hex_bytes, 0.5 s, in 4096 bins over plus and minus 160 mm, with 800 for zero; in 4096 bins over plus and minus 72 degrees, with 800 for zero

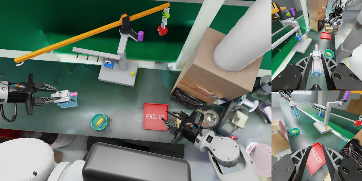R 126 750 106, -65 53 54, 64 0 77, 36. L -303 675 179, 77 62 12, 16 0 -99, 27. Camera 907, 0 96 28, 100 0 0

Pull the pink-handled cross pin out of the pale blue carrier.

8008008008008008008FCA7B998ED76D580A8E7FFF
